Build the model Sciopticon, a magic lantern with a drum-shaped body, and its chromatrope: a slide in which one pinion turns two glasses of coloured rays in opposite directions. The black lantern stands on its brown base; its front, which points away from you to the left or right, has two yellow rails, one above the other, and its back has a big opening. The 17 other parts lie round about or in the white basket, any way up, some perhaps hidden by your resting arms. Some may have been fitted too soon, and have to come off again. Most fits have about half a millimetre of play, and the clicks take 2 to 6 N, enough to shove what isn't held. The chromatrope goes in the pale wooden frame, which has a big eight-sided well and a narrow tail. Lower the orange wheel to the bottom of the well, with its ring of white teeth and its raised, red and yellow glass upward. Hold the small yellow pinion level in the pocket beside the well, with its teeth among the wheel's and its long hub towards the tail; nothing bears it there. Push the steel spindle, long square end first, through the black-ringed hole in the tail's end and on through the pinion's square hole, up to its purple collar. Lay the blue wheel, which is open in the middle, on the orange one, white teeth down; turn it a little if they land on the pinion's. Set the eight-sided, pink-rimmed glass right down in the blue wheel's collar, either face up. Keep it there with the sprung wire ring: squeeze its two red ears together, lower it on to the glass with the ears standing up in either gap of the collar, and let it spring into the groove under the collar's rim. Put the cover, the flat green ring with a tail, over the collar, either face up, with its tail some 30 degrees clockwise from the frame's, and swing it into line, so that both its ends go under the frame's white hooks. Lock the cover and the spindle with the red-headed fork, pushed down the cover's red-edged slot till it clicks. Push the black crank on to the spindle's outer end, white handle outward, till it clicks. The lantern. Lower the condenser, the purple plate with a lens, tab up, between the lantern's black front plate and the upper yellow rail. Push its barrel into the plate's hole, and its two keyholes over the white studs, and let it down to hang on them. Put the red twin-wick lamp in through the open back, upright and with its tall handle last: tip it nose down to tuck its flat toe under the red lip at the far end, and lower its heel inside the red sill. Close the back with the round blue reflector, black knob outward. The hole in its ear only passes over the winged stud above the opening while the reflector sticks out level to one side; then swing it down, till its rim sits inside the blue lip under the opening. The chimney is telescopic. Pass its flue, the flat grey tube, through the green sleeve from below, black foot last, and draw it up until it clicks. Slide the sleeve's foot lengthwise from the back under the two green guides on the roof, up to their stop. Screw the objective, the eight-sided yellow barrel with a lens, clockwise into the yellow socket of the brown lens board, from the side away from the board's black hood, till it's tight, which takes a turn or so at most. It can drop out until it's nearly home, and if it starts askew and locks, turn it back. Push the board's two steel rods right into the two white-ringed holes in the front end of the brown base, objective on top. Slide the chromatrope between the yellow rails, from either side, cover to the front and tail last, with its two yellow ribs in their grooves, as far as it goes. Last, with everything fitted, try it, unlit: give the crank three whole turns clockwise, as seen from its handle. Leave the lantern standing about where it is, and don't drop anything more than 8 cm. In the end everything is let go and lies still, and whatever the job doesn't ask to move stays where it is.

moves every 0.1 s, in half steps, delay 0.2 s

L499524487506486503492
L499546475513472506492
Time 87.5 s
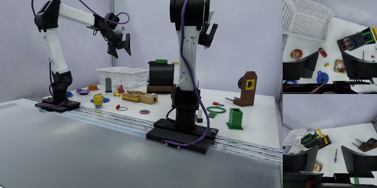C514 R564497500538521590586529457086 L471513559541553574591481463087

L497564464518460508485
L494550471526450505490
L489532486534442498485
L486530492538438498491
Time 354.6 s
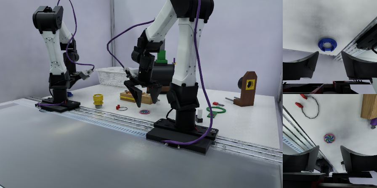C514 R502560457484597520580501560080 L392560526501600500480500402086

R487522513 L501518521506498499500
R487518513 L501516521506498499500
R488522512 L500520516
R488524512 L501520513
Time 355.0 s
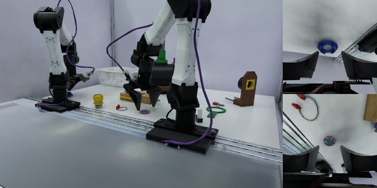C514 R501563457484597520580501560080 L392563526501600500480500402086

R490524511 L501520513506498499500
R488520512 L500516516506498499500
R489514509 L500510516506498499500
R489508509 L501506518506498499500
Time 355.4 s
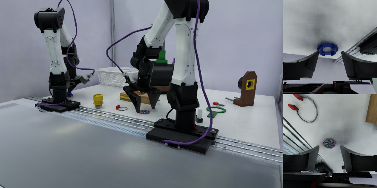C514 R501566458484597520580501560080 L392566526501600500480500402086

R491506508 L500504516
R492506507 L501504513
R491506505 L500504512
R493506504 L502504511
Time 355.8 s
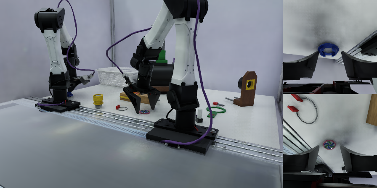C514 R500567458484597520580501560080 L392566527501600501480501402086

R495504503 L501502506
L502502503
hold
hold
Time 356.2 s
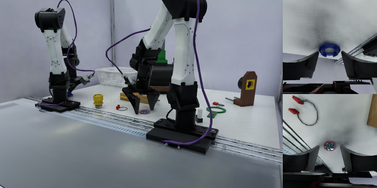C514 R499568459483596521580501560080 L391567528501600502480502402086

R502500499500500500460 L502500499500500500460
R502500499500500500460 L502500499500500500460
R502500499500500500460 L500500500500500500460
R502498499500500500460 L500498500500500500460
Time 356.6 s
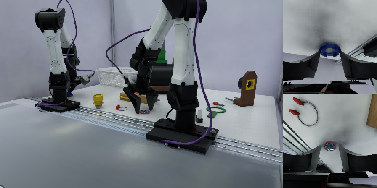C514 R499568459483596521580501559057 L392567528501600503481503402068

R502500499500500500460 L500498500500500500460
R502500499500500500460 L500498500500500500460
hold
hold
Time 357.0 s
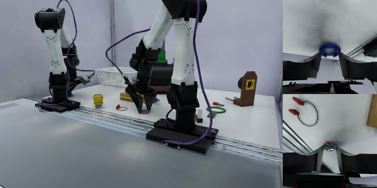C514 R499568459483596521580501559045 L392567528501600503481503402062

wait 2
R508480490 L503470498
R515460482 L506440499
R519444477 L534430494
R519436477 L560426499
R520444479 L572442492
R521446481 L575454481
R519442484 L576458483497490499490
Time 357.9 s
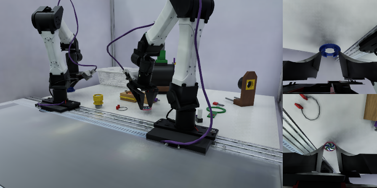C514 R501562456482596522580501559045 L397560528502600504478504403062

R516438488 L581460487500490500490
R510448497 L586460488502490499490
R506464499 L586464488502488499490
R504476502 L583468488502486499490
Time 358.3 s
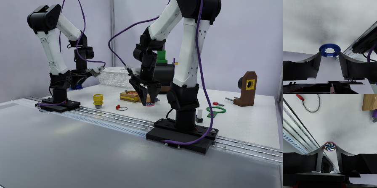C514 R503558453483596521581501559045 L408556525502600501476502403062

R501480506 L586472488502486499490
R500478507 L591472488502486499490
R499478510 L590472491502486499490
R499480510 L593472492502486499490
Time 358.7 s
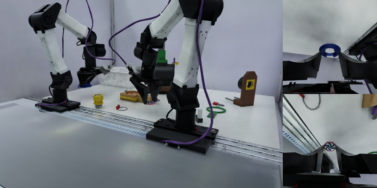C514 R504556452484597520581501559045 L423552522502600501477502403062

R497486506 L593474492503488498490
R498494501 L592476490503488498490
L593476489503490498490
L594476491503490498490
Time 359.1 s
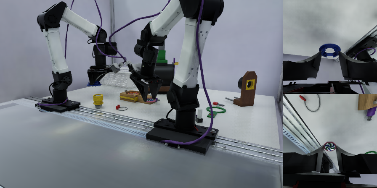C514 R504553453483596521580501559045 L435550521501600501478501402062

L593476492503490498490
L594478491503492498490
L595478488503492498490
L592480487502494499490
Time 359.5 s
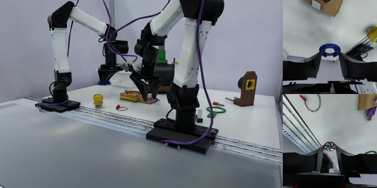C514 R504553453483596521580501560045 L450548518502600501480502402062

L594480486503494498490
L594482486502494499490
L592482487502494499490
L594486486
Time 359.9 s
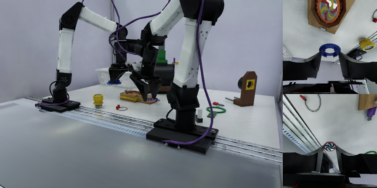C514 R504553453483596521580501560045 L464547516502600501482502402062

L593490484
L588492483
L562492487
L547502489502498496490
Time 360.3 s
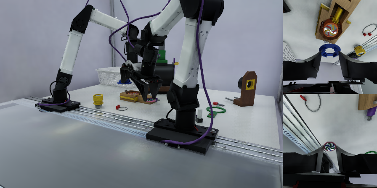C514 R504553453483596521580501560045 L479546514502600501483502401062

L536508490
L540514493
L541512494504500495490
L535512496505500492490
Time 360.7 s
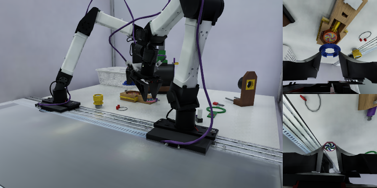C514 R504553453483596521580501560045 L484548513501600501484501401062

L532510499506500490490
L530510503506500487490
L524516502506502490490
L518520499505502492490
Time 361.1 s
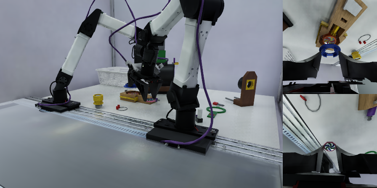C514 R504553453483596521580501560045 L486551512500600501485501401062

L515520498505502492490
L516518500505502492490
L516512500505502492490
L518504499505502492490
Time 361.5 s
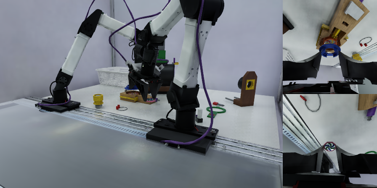C514 R504553453483596521580501560045 L487554512502600501485502401062

L516502500503502494490
L513500499504502495490
L512500497504502495490
L512500497
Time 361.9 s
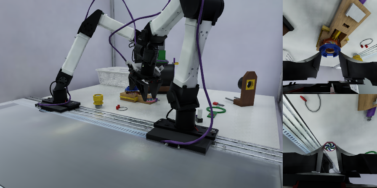C514 R504553453483596521580501560045 L487555512503600502485502401062

L510500497
L506498499
hold
L500496504
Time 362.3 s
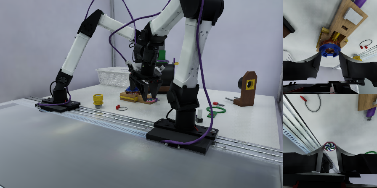C514 R504553453483596521580501560045 L488555512505600502484503401062

L500496504
L499496503
L499496503
hold
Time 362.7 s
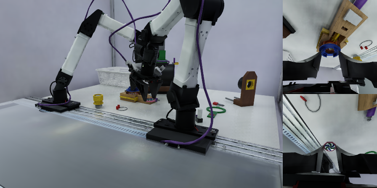C514 R504553453483596521580501560045 L489555512505600503484504401062

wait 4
L499500498
L498504497498500501490
L498508497498502504490
L499512494
L499514494
L499518494497502506490
L500520496497502506490
L500524496497502506490
L500522496497502506490
L500522496497502506490
L500522496497502506490
L500522496497502506490
L500522496497502506490
L500520496497502506490
L502510496
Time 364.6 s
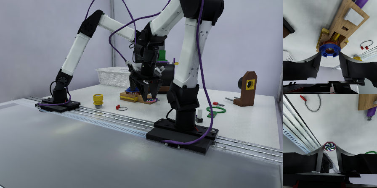C514 R504553453483596521580501560045 L488556512503600503484503401062

L503498498
L504494500
L504494500
L506494499
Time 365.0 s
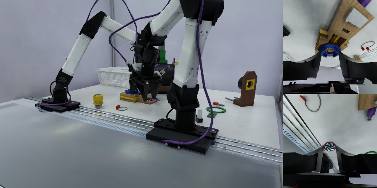C514 R504553453483596521580501560045 L488559511501600502483502401062

L506494499
L504496500
hold
hold
hold
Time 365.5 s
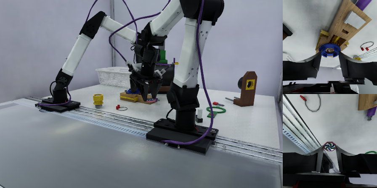C514 R504553453483596521580501560045 L489558511502600502483503401062

hold
L497502499
L497502499
L495504499
L495504499
L496502498
L495502499
L495504499
L495504499
L495504499
L495502499
L495502499
L495502499
L496500498
L497500499
hold
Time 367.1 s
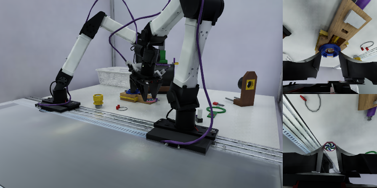C514 R504553453483596521580501560045 L488559511501600502483502401062

hold
L500498500500500500514
L500498500500500500506
L500498500500500500506
